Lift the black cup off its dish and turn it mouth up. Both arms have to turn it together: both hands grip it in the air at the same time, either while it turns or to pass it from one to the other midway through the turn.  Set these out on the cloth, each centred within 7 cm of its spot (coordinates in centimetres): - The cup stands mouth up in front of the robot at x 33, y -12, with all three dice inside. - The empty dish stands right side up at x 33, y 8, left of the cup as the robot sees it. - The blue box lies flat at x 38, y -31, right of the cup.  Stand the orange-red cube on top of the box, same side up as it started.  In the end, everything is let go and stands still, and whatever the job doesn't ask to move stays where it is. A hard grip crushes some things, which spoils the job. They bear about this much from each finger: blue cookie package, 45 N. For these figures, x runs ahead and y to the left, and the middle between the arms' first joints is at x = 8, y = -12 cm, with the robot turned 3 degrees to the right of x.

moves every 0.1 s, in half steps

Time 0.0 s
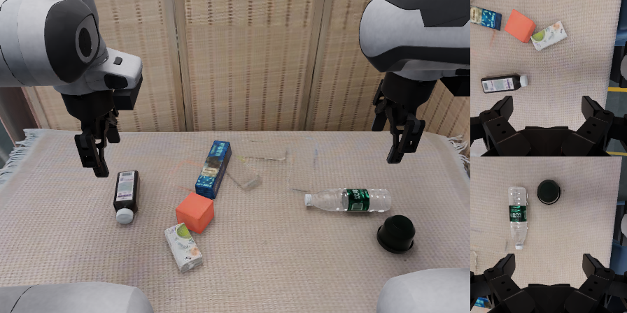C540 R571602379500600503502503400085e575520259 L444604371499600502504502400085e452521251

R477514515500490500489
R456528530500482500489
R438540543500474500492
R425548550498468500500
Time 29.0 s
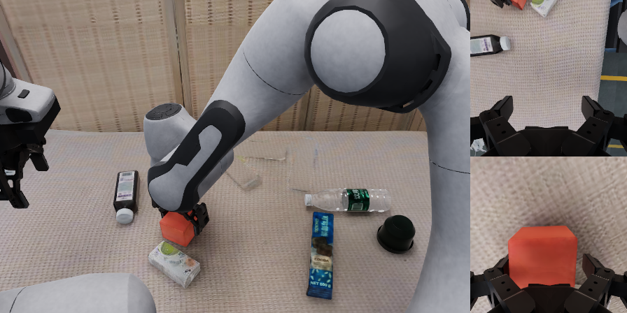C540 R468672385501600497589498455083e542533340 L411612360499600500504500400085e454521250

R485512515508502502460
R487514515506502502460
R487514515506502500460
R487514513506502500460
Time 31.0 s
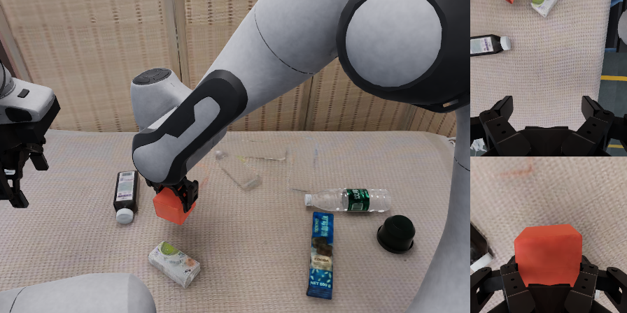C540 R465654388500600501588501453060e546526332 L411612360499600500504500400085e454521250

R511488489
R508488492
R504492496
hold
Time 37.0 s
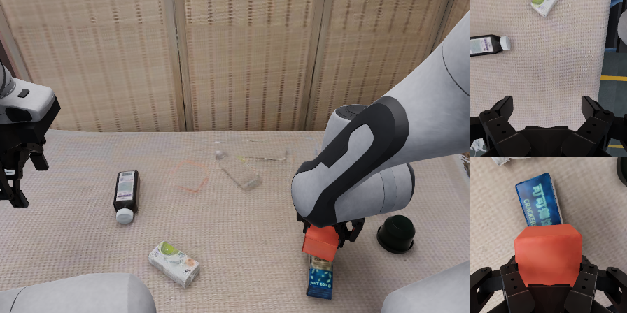C540 R550660368500600500589500454060e571512294 L411612360499600500504500400085e454521250

hold
hold
hold
hold
R500500500500500500525 L524518501500508498491
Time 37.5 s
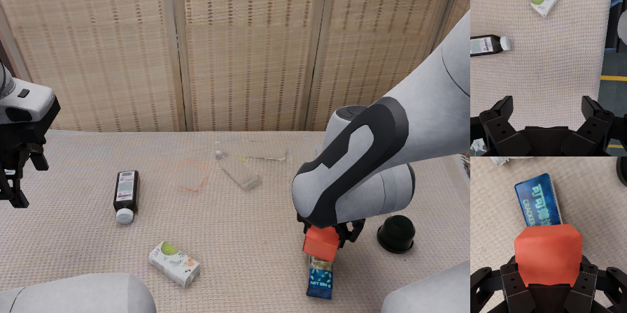C540 R550660368500600500589500454060e571512295 L411612360499600500504500400083e453521250

R500500500500500500525 L548536503500514498491
R500500500500500500525 L568554502500520498494
R498500500500500500518 L582568502500524500500
R498500500500500500509 L586574505502524500500
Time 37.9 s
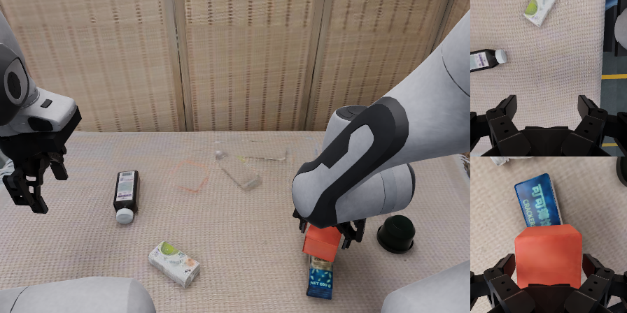C540 R550660368500600500589500454085e571512295 L420617360500600498495498400076e451521250

L586574505504524500500
L566558504506518500500
R500480500 L564558503506518498500
R500460500 L566560506506518498500
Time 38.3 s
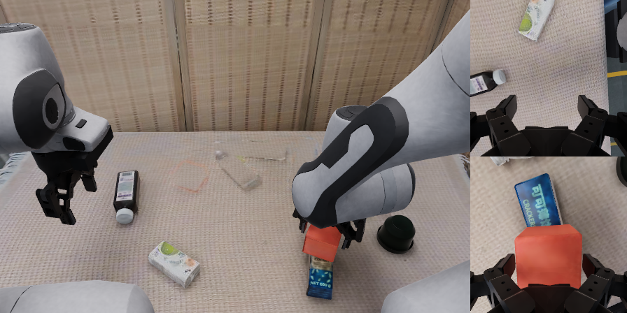C540 R550660368500600500589500454085e571512294 L430625361500600498485498401076e449521251

R500440500 L576566506506522498500
R500438498 L562558503504518500500
R514426503 L564560503504520500500
R528420504 L566562504504520500500
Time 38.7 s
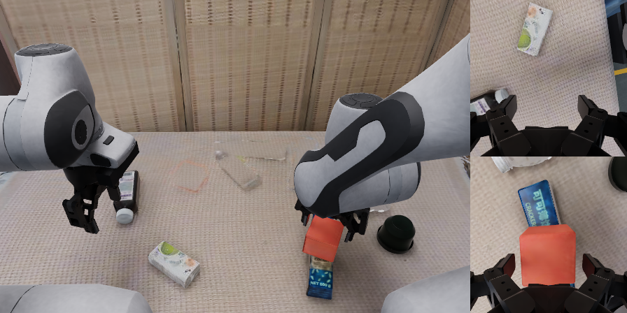C540 R551653369500600500589500454085e573512286 L439632361500600498475498403076e446520254

R542412506 L576568506504522498500
R538426506 L562558503504518498500
R553444511 L562560501502518498500
R569464512 L564564503502518500500
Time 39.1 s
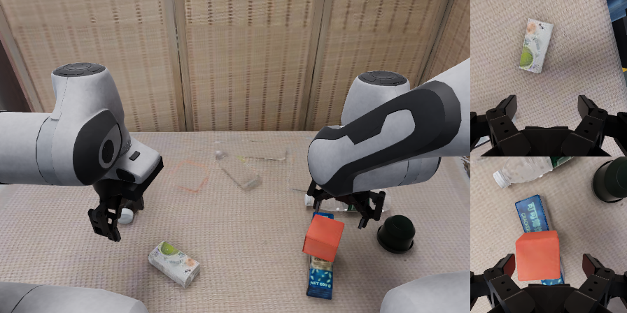C540 R558645371500600501588500453085e575514277 L449639362500600498465498406076e445517260

R585478515 L574570504504520500500
R571486512 L560560501502516500500
R571490514 L558566501502518498500
R575492516 L556570503502518498500
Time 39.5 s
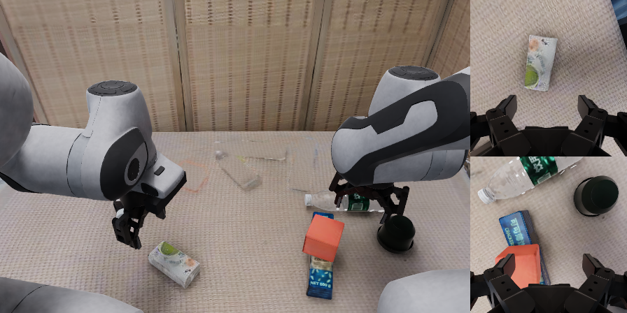C540 R569644373500600502588501453085e575514276 L458647362499600499457499410076e444514270

R585496521 L560580503502520498500
R569496520 L548568499502518498500
R571500522 L532566498502516500500
R575502526 L518562499502514498500
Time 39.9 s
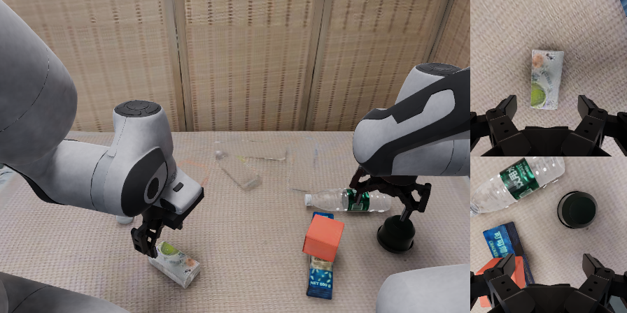C540 R581644375500600501588500453085e576513279 L465656362499600499450499414076e447512282

R587504529 L510562503502512498500
R571504526 L506552500502510498500
R567520526 L504536500502508498500
R559532525 L502522502502506498500
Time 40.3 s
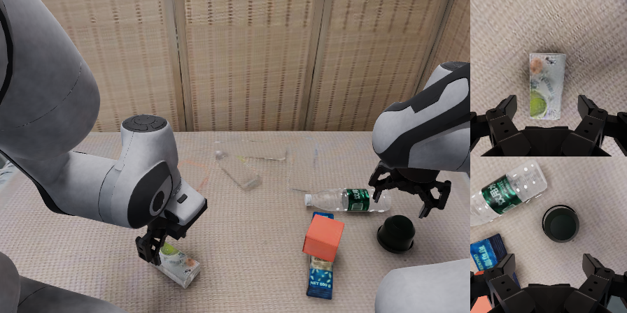C540 R591645378500600501588501453085e577512284 L466662362499600498447498415076e449512291

R555538523 L502510504504506498500
R551538523 L502506506504506498500
R539528520 L502504506504506498500
R525528517 L502504506504506498500
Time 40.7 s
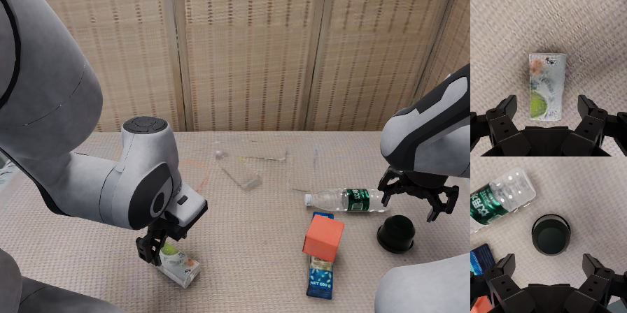C540 R598651379500600500588500453085e578512293 L466662362499600499446498416076e449512292

R515526515 L500504504
R509524511 L498504500
R505522510 L496504498
R505520510 L496502498
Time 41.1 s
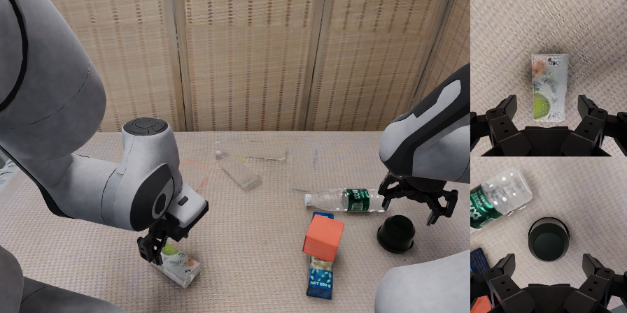C540 R599654380500600500589500453085e579512298 L467663363500600500445500417076e450512293

R503520510 L494500498
R503520510 L496500498
R501516510 L496500498
R501510510
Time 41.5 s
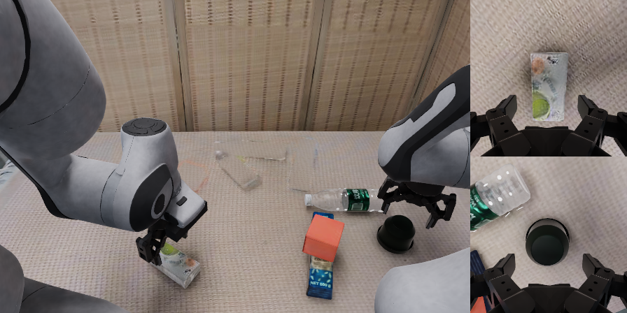C540 R599657380501600500589499454085e579512302 L466663363500600500445500417076e450512293

R499504510
R499500510
R499498510
R499498510
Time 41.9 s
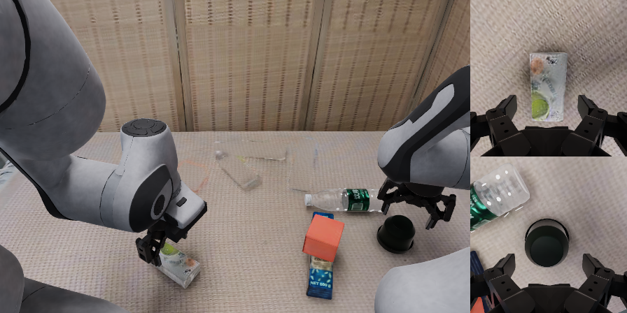C540 R600658380501600500589499454085e579512303 L466663362500600500445500417076e450512293

R497498510
R498500506
R496500504
R496500500
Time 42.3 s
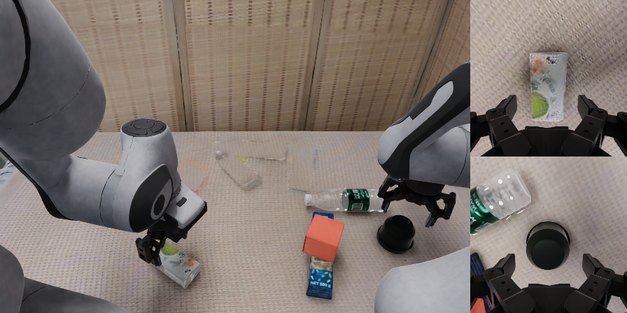C540 R600657381500600500589500454085e579512303 L466663362500600500445500417076e450512293

R496500498
hold
hold
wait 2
L502524500
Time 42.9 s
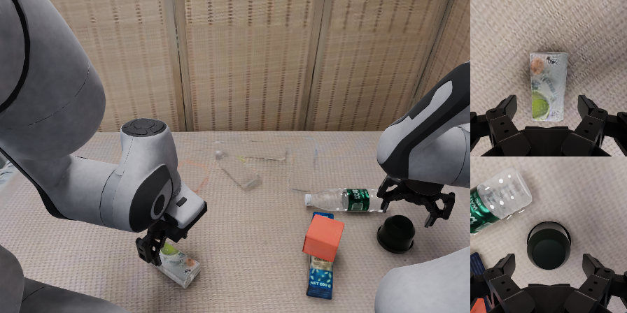C540 R600658381500600500589500454085e579512303 L466663363500600500445500417076e450512294

L504550502
L502572500
L502588498
L502578498
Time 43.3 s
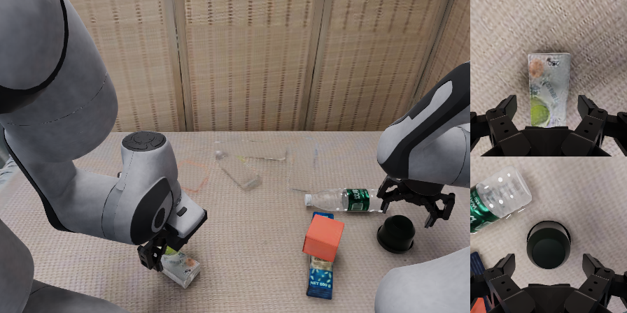C540 R599658381500600500589500454085e579512303 L466670362500600502445502417076e452513302

L502560500
L504538506
L503522512
L503514512498498500460
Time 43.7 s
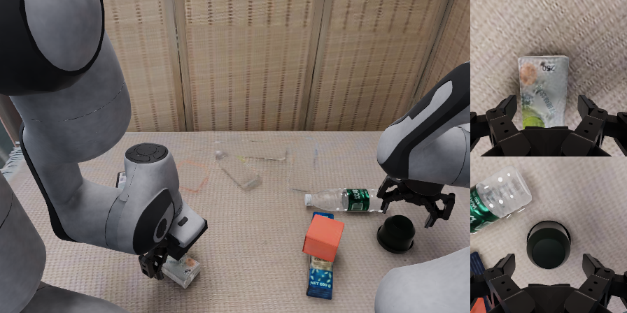C540 R599658381500600500589500454085e579512303 L466674361500600501445500417074e454515310

L503512510498498500460
L504512508498498500460
L502510504498500500460
L500508502498500500460
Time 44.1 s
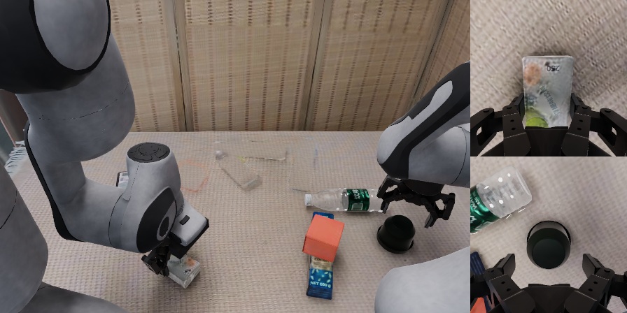C540 R599658381500600500589500454085e579512303 L467675362500600500445500416051e454515311

L498508502498500500460
L500488504498508500460
L500470504498516500460
L503458516498530500490
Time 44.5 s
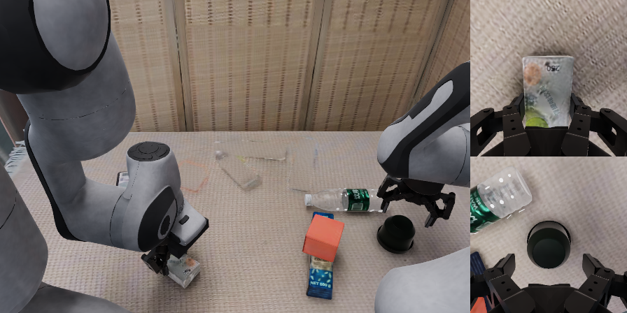C540 R599657381500600500589500454085e579512303 L467675362500600500441500419051e454515311

L506446528500538500490
L512450541500546500490
L515460549500548500490
L512472535500536500490
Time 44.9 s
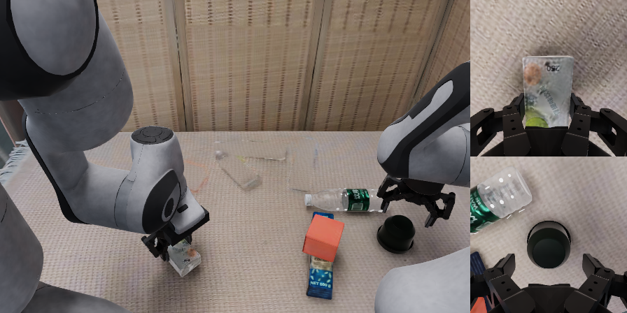C540 R599657381500600500589500454085e579512303 L468670368501600501426501433051e454514308

L510490529498534502490
L509504523498532502490
L509514521498532502490
L509512517498524502490
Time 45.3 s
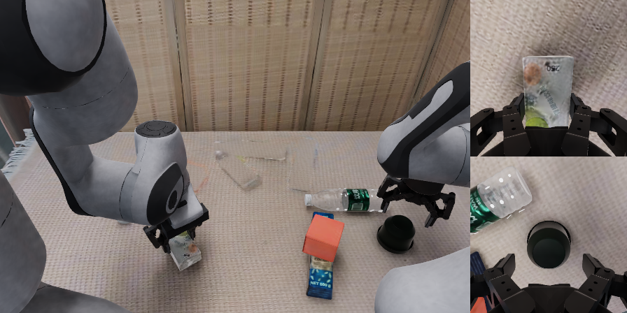C540 R599657381500600500589500454085e579512303 L469671372500600500417501445051e454515310

L507514512498516502490
L508512508500510502490
L506512506500508500490
L506514506502506500490
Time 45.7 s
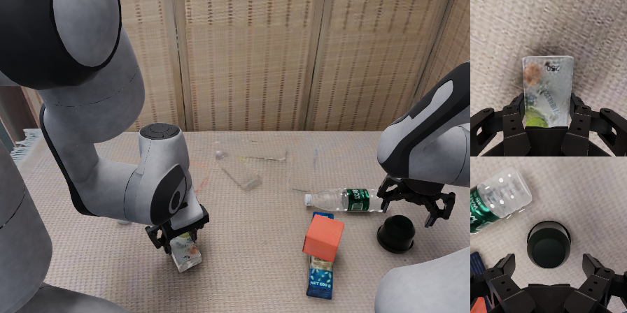C540 R599657381500600500589500454085e579512303 L469673373500600499414500449051e455516315

L506514506502506500490
L504512506
L504506506
L504504506
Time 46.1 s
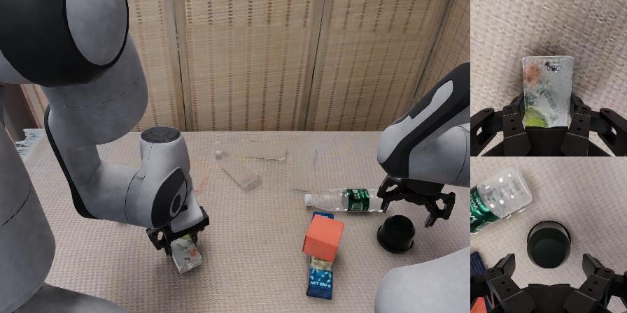C540 R599657381500600500589500454085e579512303 L470675373500600499413500450051e456517317

L504504506
L504504506
L504504506
L504504506
L504504506
L504504506
L504504504
L504504504
L504504504
L504504504
L504504504
R500526504 L504504504500502500534
R500552506 L504504504500502500534
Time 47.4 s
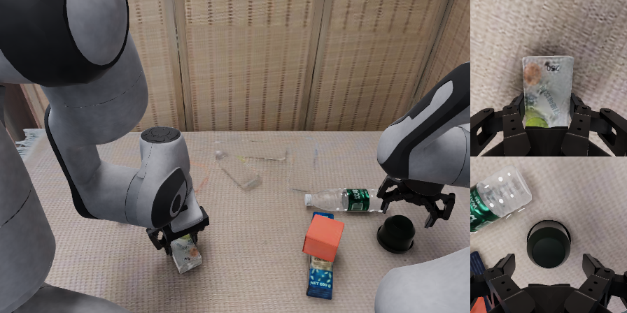C540 R599658381500600500589500454085e579512304 L470675373500600499413500450054e456517317

R502572506 L504504504500502500534
R502588506 L502502504500500500527
R504576506 L502470502500500500518
R504558506 L500436500502500500509
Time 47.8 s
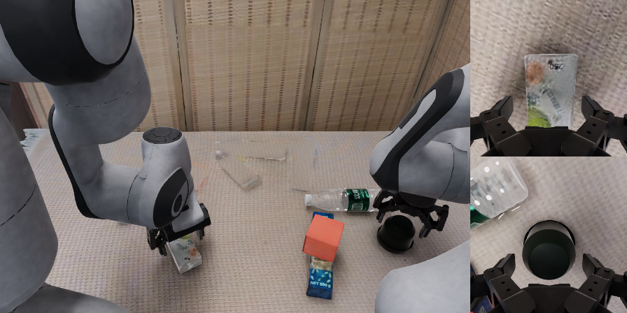C540 R599667380499600500588500453085e580514313 L470676374500600500413500451085e456517317

R503536510 L500436498
R503520514 L496412492500496502500
R503510518 L493398486498492502500
R503508518 L491396481498490502500
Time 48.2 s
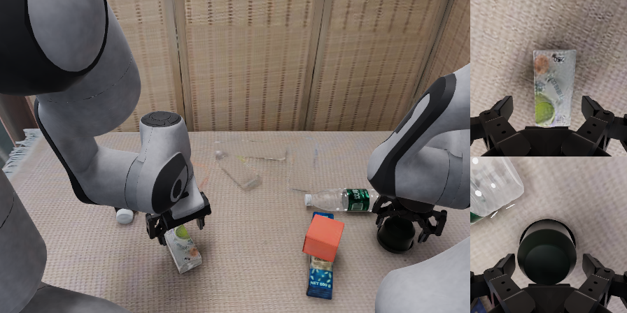C540 R599669379500600499588500453085e580515317 L471667376500600500413500450085e454514308

R503508518 L483390481500474502500
R501508516 L475388481500460502500
R501510512502498500460 L461390476500450502500
R500510508500498500460 L451390473500444502500
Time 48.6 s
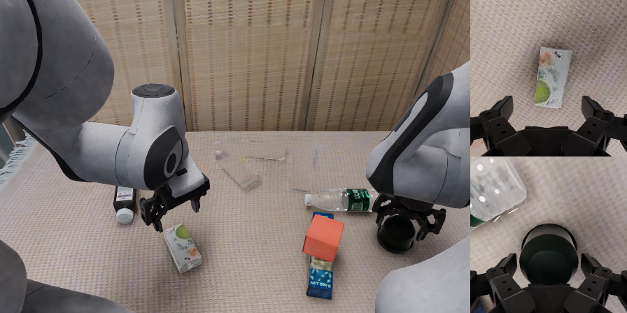C540 R599670381500600500589500454077e580515318 L469653376501600500422500437085e450512293

R500508504500498500460 L441394473500442502500
R500504500500500500460 L436400470500442502500
R500504498500500500460 L430406470500442502500
R500504496500500500460 L428410468500442502500
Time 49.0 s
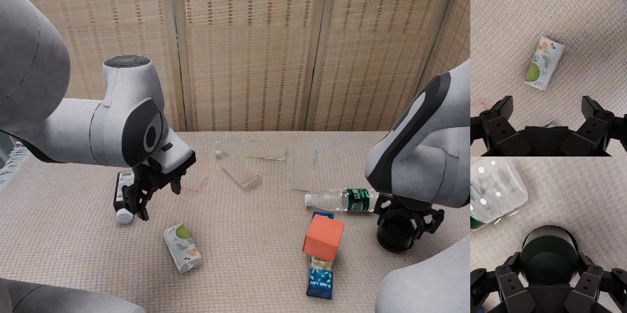C540 R599670382499600500589501454068e580516319 L461640375501600500442501419085e448513277

R500494496500500500460 L426412468500440502500
R500486496 L426412470498440502500
R500456496 L426414470498440502500
R500428496 L426414470498440502500
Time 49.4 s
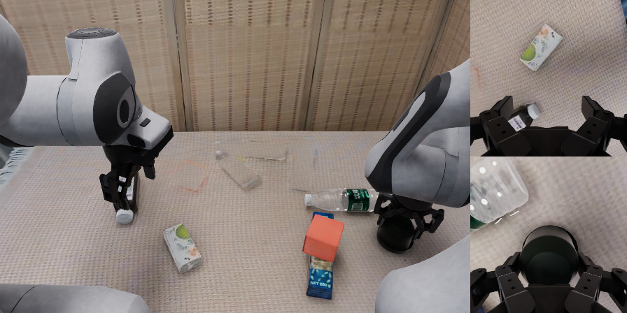C540 R599669382500600500589500455068e580515318 L451629374501600501466501406085e449515266

R500400496 L434424470498446502500
R502384494 L444434471498454502500
R505384488 L453448471498462502500
R507394482 L461458472496468504500
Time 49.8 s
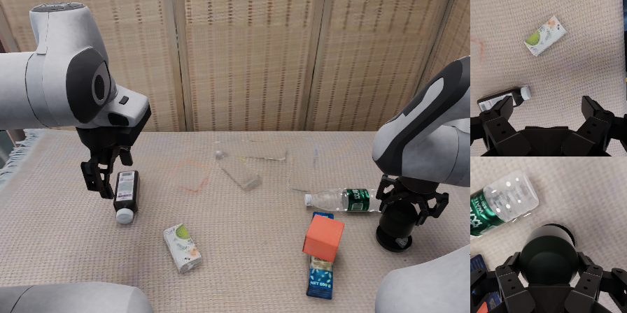C540 R598658384499600500590501457068e579513306 L444620374501600502486502401085e451517260

R507420478500506498490 L469470472496476504500
R509446478498506496490 L469470474496476504500
R509466478498506496490 L469470474496478504500
R509480476496506496490 L469468474496478504500
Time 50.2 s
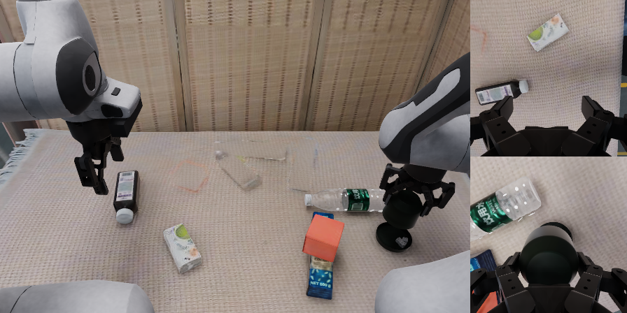C540 R598651384498600501590502456068e579512298 L441617373502600501494501400085e452517259

R509484476496506496490 L469470472496480504500
R509484478496504496490 L471472472496480504500
R509484478498504496490 L473474473496480504500
R507484482 L473474473496482504500
